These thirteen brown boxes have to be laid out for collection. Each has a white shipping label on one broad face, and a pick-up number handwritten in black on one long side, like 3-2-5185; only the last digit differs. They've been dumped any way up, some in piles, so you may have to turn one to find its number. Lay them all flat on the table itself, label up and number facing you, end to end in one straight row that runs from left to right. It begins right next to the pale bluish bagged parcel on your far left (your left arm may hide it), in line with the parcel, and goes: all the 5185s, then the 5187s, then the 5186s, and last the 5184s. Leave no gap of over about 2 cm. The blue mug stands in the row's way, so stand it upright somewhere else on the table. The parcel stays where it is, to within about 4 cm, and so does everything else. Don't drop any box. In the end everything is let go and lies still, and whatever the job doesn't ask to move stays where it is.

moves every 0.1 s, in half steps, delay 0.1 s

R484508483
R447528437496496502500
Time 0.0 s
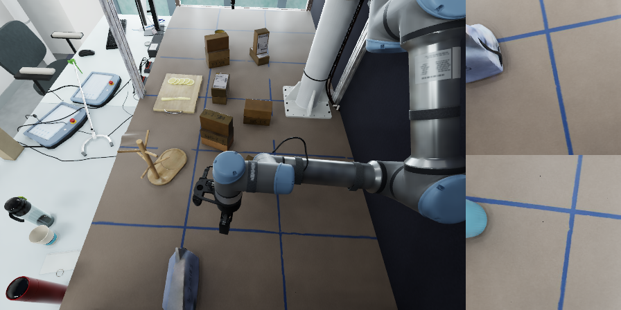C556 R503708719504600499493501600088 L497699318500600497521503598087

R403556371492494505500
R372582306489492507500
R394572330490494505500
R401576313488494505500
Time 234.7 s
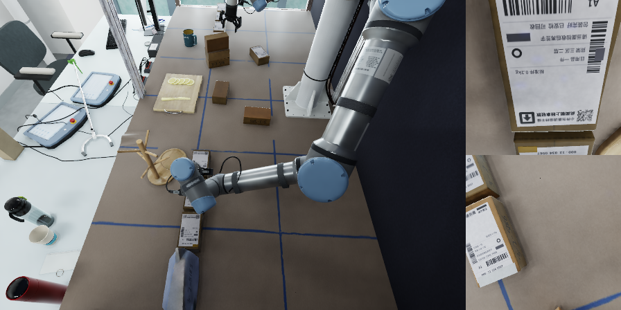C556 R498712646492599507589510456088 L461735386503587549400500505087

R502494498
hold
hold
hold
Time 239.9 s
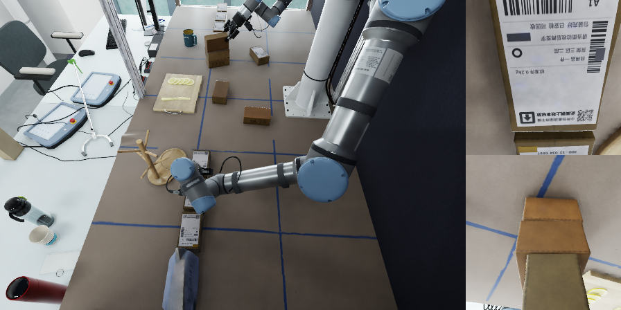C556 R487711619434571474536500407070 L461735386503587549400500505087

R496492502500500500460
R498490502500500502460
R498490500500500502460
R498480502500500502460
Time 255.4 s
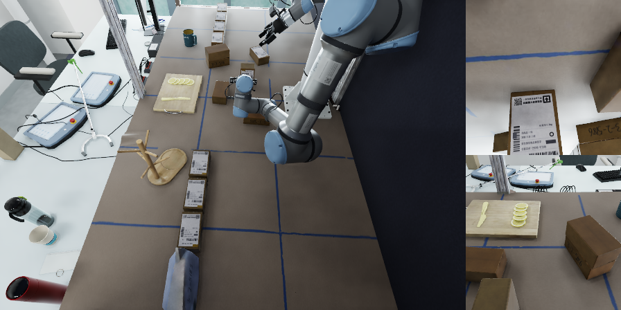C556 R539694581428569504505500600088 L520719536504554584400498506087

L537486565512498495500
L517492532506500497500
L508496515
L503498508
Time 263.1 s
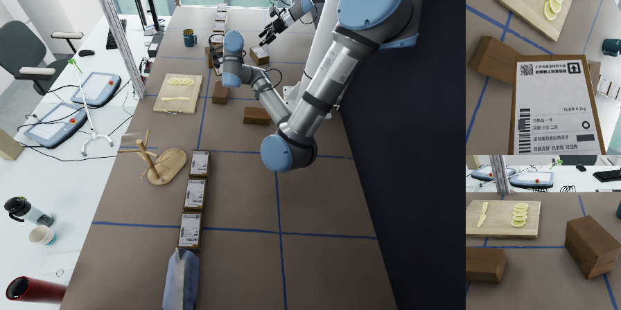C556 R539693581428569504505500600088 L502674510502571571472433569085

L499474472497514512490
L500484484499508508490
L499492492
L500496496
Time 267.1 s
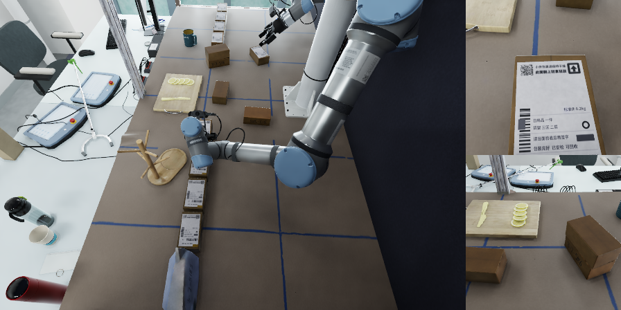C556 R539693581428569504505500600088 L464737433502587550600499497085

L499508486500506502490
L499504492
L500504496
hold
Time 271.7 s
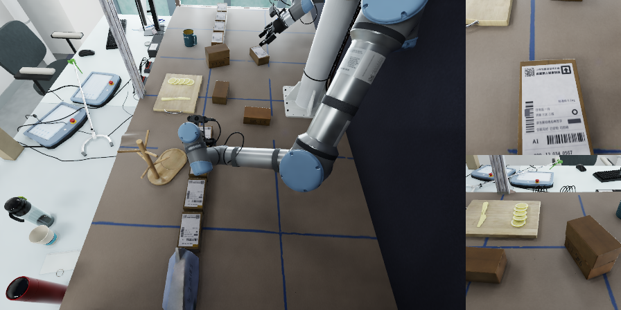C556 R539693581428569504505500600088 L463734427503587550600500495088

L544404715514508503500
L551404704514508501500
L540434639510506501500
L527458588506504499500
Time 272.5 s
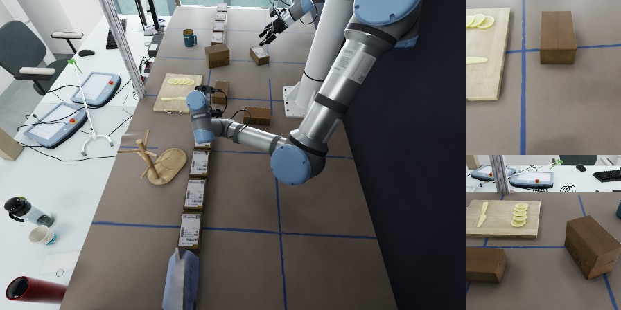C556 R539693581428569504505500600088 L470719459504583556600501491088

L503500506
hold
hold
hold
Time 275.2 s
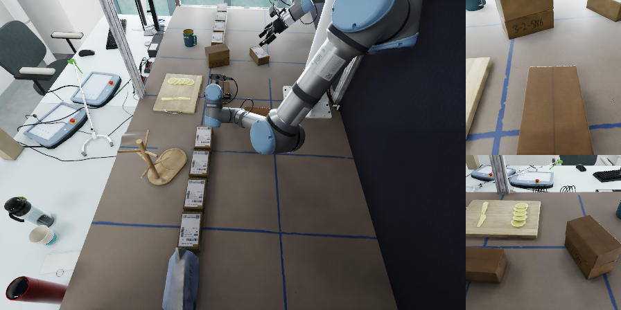C556 R539694581428569504505500600088 L482736513498570571600508495087

L506526523502480520500
L506526523501490512500
L496520519501494506500
L487514515
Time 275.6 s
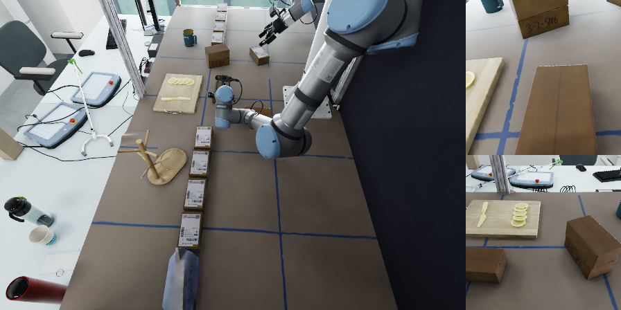C556 R539694581428569504505500600088 L482739515486569571599517503087

L487512513500504496500
L491510513499512490500
L495514515498520480500
L495514515495526474500
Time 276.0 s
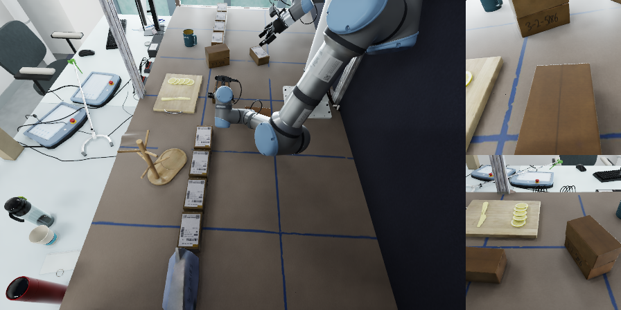C556 R539694581428569504505500600088 L482741517490569572599514500087

L500518518496524476500
L502518520496520478500
L504520522498516484500
L506520521499514486500
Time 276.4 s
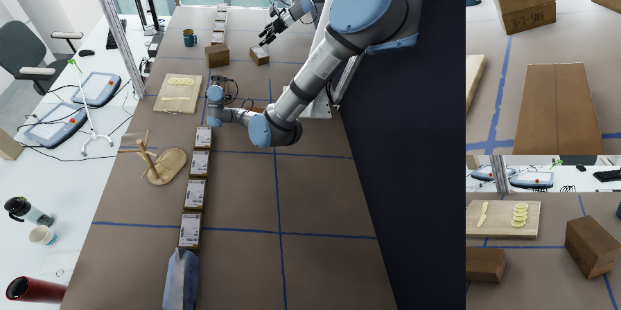C556 R539694581428569504505500600088 L482743520504571571599504491087

L504516516499510490500
L501514514499506494500
L499512512
L499508508
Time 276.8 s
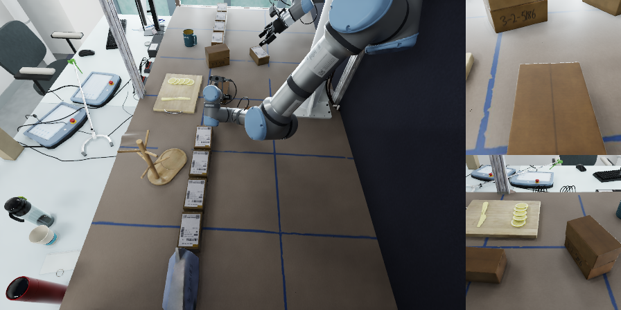C556 R539694581428569504505500600088 L483746522509571570599500487087

L499504506
L500500504500502500460
L500498502500502500460
L502496502500502500460
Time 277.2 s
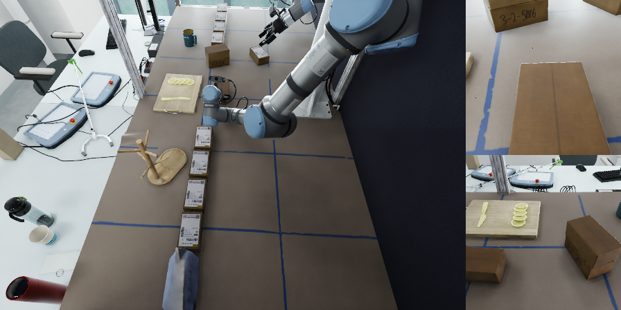C556 R539694581428569504505500600088 L482746523510571570599500486087

L500494502
L500482500500500500460
L500472498500500500460
L498460498500500500460
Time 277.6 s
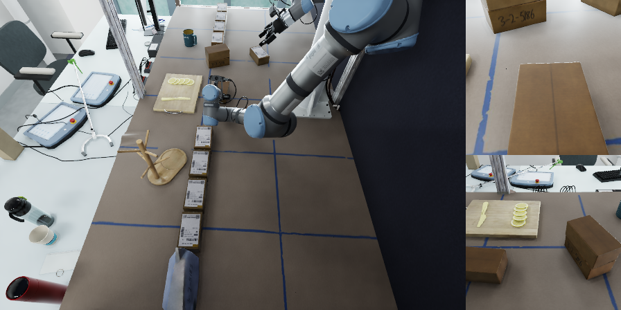C556 R539694581428569504505500600088 L483745523510571570599500486079

L496454496500498500460
L496458496
L496468496
L496480496
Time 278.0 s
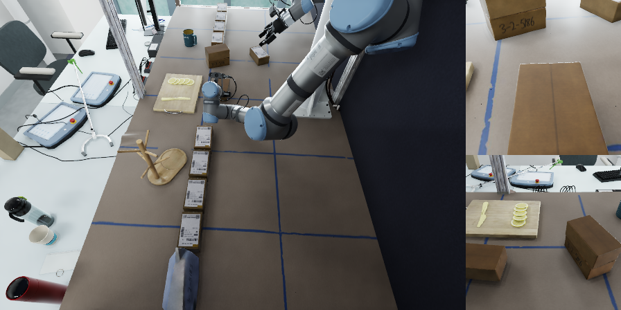C556 R539694581428569504505500600088 L483740523510571570599500486079

L495488494
L495494494
L495496494
L496496496
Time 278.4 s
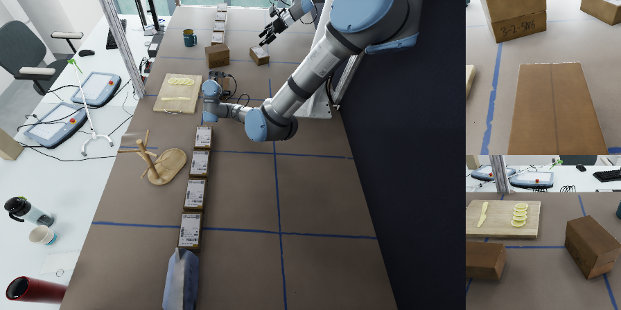C556 R539694581428569504505500600088 L483739523510571570599500486079

L496496496
L498498496
hold
hold
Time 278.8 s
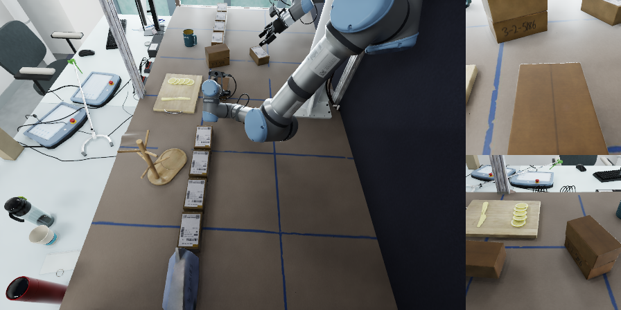C556 R539694581428569504505500600088 L483739523510571570599500486079

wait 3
L500500504
L497498508496500500490
L493494515494498499490
L488488521490496499490
L483480530486492499490
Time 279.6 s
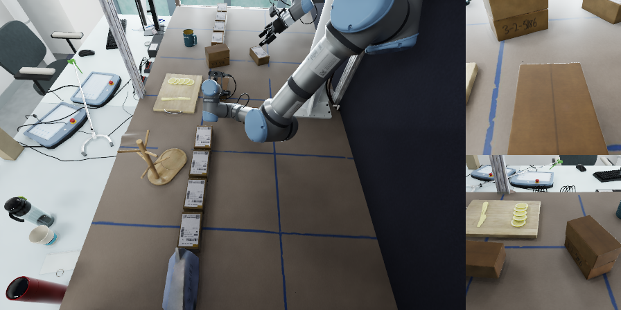C556 R539694581428569504505500600088 L482739523510572569599499487079

L479474534482490500490
L476468537478488500490
L478462536474486499490
L477456534470486499490
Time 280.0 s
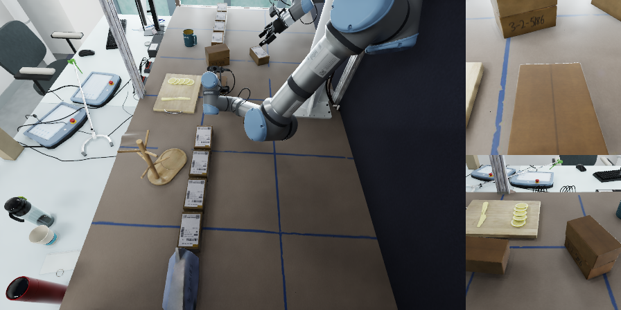C556 R539694581428569504505500600088 L480736527507577563600498492079

L481450530468486497490
L486446523466484497490
L491440515464484498490
L498436504462484498490
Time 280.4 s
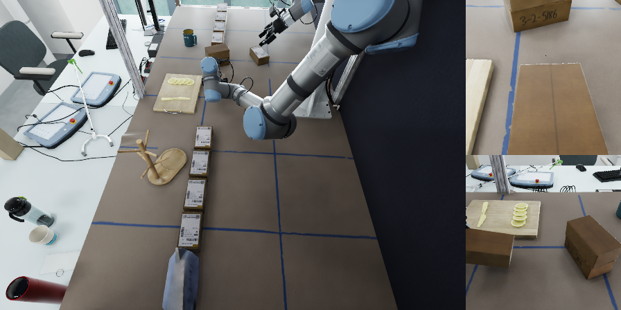C556 R539694581428569504505500600088 L477731530504585552600496498079

L503432494461484496490
L510428483461486496490
L517426474461486496490
L523424468463488496490
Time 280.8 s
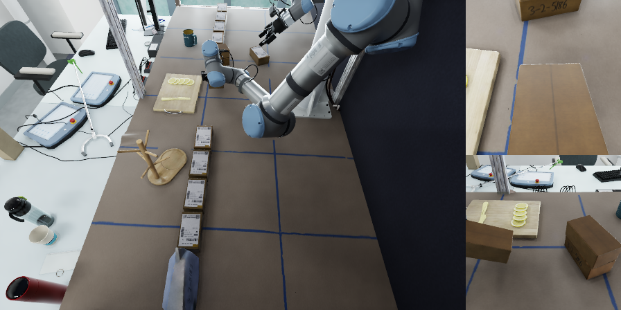C556 R539694581428569504505500600088 L478723529503593538600495506079

L526426461465488495490
L530428457467490495490
L532432455470490497490
L530438455472492497490
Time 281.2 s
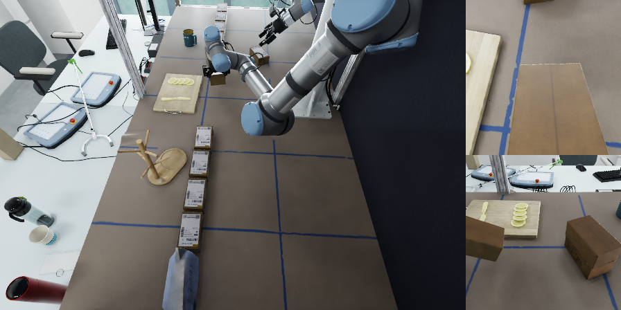C556 R539694581428569504505500600088 L481714525503597524599494512079

L528446459476494496490
L525456465482494498490
L518466476488496497490
L511478485492498499490
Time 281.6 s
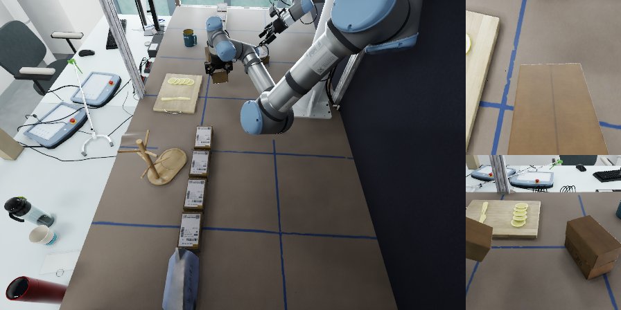C556 R539694581428569504505500600088 L484709520504599515599494515079

L505486493
L502492498
L502494500
L500496500
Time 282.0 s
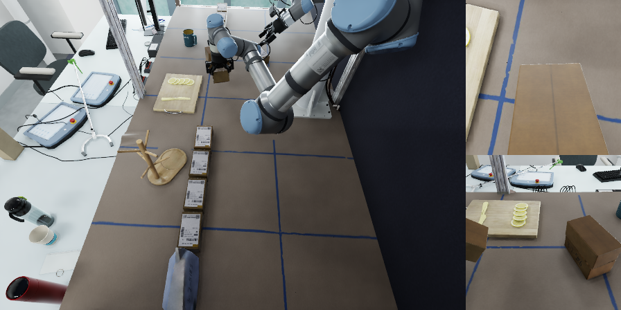C556 R539694581428569504505500600088 L485707518504599512599494516079

L500496502
hold
L502506496497494494490
L510528481486474479490
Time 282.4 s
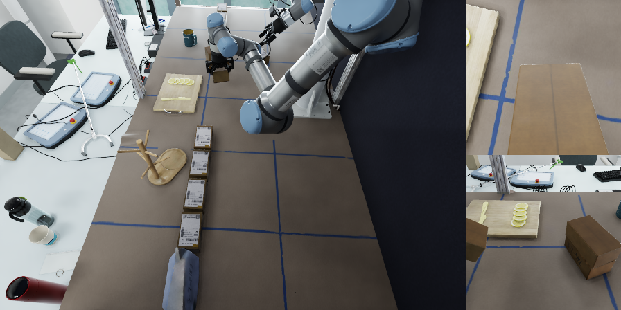C556 R539694581428569504505500600088 L485707519504599512599494516079

L522552462470446459490
L538572442450412439490
L553574432432380422490
L564560435417356414490
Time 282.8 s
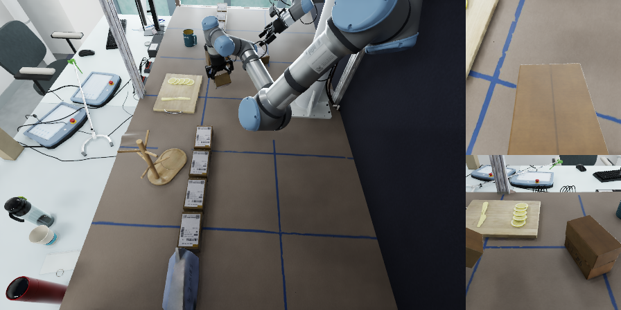C556 R539694581428569504505500600088 L488713514521598501589480541079

L567536449407342413490
L561514470405344419490
L551496489413360432490
L534490501431390449490
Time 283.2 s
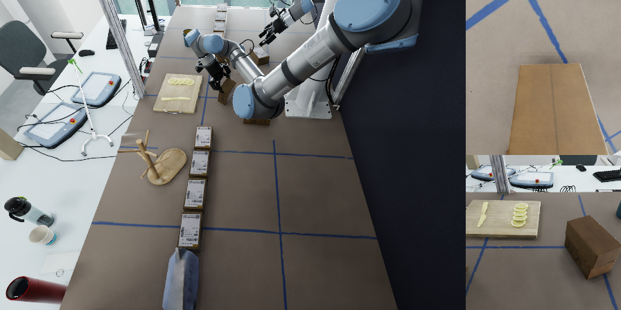C556 R539694581428569504505500600088 L496718507557582492537483591079

L521490506452426467490
L511494505470456481490
L504498504485478489490
L502500500491488495490
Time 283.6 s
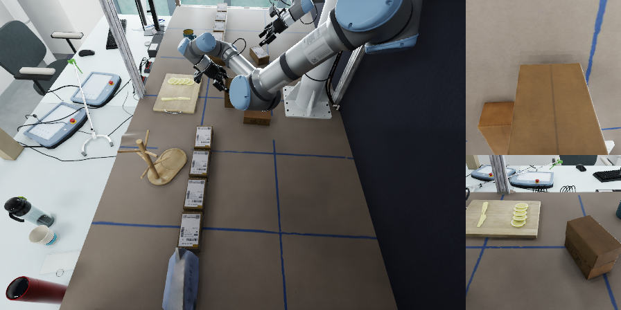C556 R539694581428569504505500600088 L499716508569572496507499600079

L500502500496494496490
hold
hold
hold
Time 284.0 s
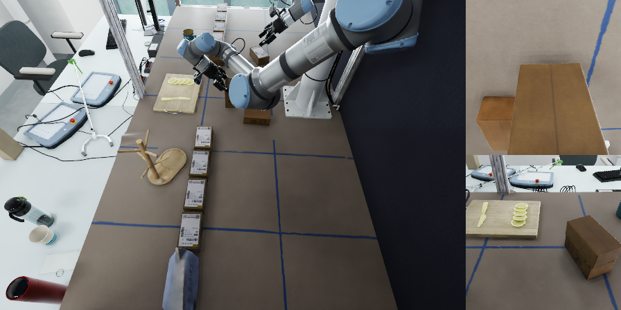C556 R539694581428569504505500600088 L499716508571571496505500600079

hold
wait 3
L500512500
L500524500
L502532500
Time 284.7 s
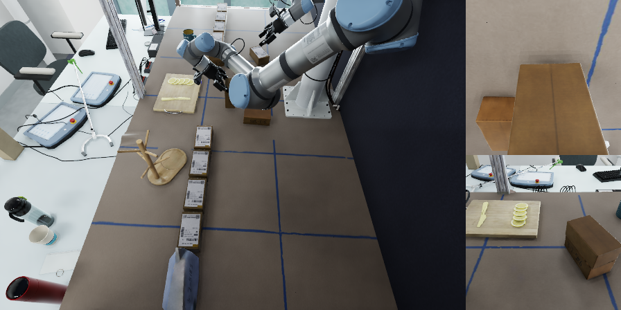C556 R539694581428569504505500600088 L499717508571571497505500600079

L502538500
L506540499
L506536497
L506530497
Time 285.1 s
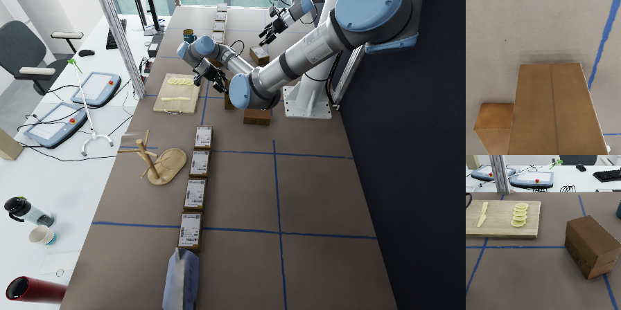C556 R539694581428569504505500600088 L498721508570571497505500600079

L506524497
L506518497
L506512499500500500514
L506508499500500500508
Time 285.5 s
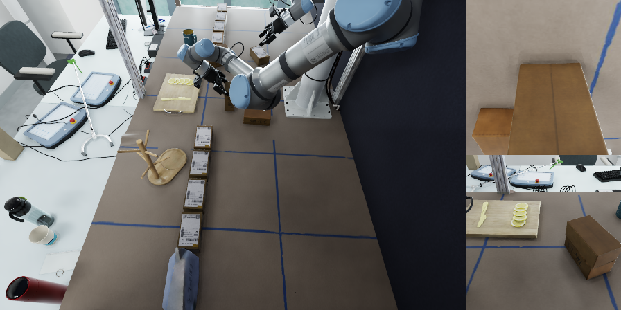C556 R539693581428569504505500600088 L498723508570571497505500600079

L506506499500500500508
L504502500500500500508
L500498500501500514508
L494496501501500530500
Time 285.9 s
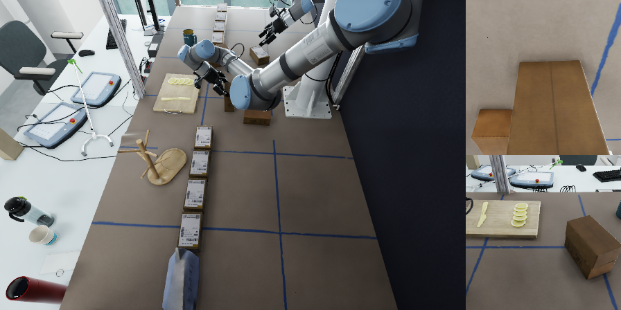C556 R539693581428569504505500600088 L499723508570571497505500600087

L490494501502502542500
L486490501503500552500
L488486501504500558500
L490480501504500560500
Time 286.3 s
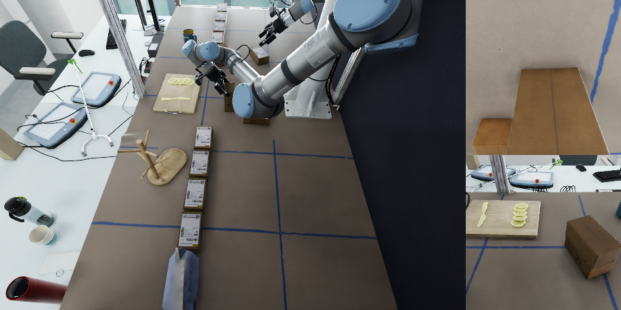C556 R539693581428569504505500600088 L498723508556583497505500600087

L492476501504500562500
L492474503504500562500
L496472502504498562500
L500472502504498562500
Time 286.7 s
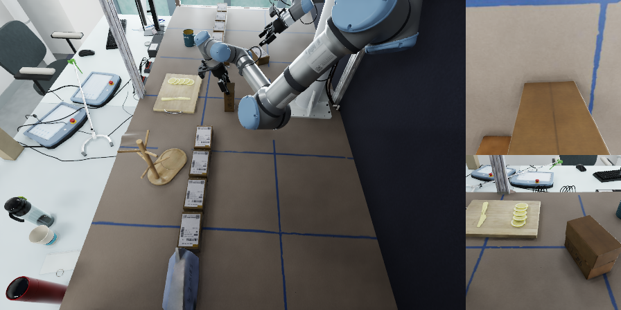C556 R539693581428569504505500600088 L497721508533594498506500600087

L504472502504498562500
L506472501504500562500
L508474501504500564500
L512476501504500564500
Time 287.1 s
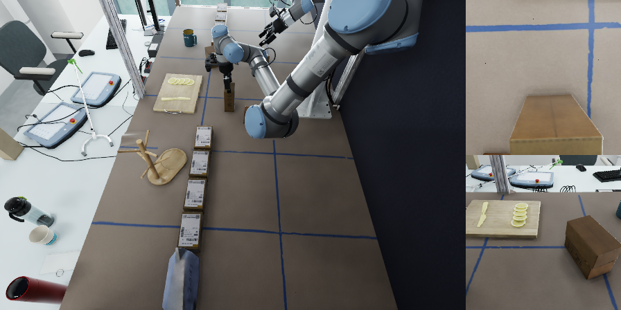C556 R539693581428569504505500600088 L498718508508600499505500600087

L514478501504500564500
L516478500504500562500
L518482500504500562500
L522484500504500562500
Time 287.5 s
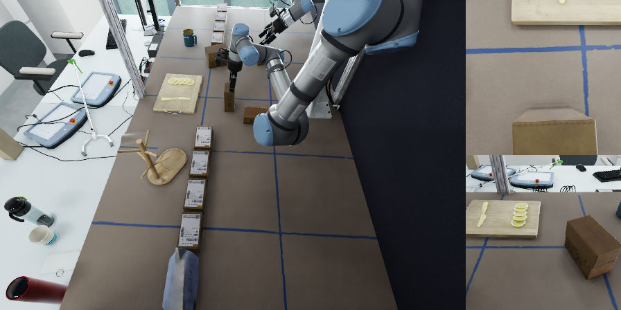C556 R539693581428569504505500600088 L500716508482598501505500600087

L524486500504500562500
L524488500504500562500
L518490500503500548500
L518492500502500544500
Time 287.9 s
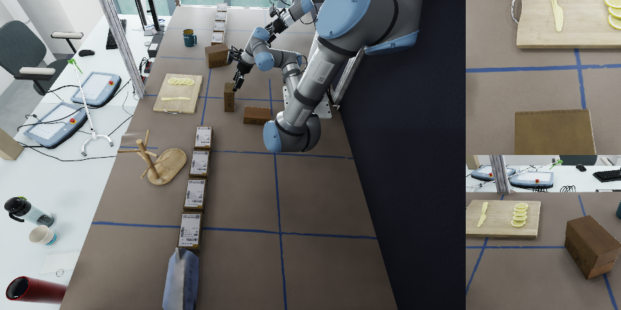C556 R539693581428569504505500600088 L503715508457590502505500600087

L516496498502500542500
L516498498502500538500
L516500498502500538500
L514500499502500538500
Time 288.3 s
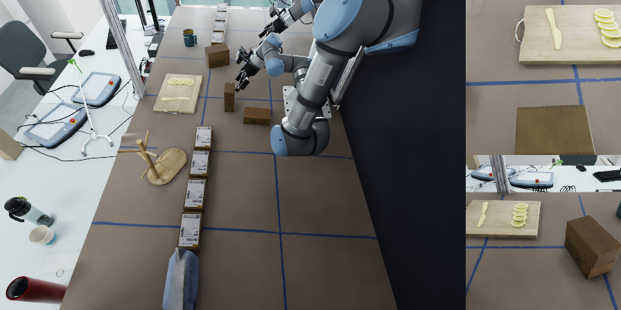C556 R539693581428569504505500600088 L505715508443582503505500600087

L514502501502500536500
L512500501501500532500
L510502501501500528500
L508506499501500526500
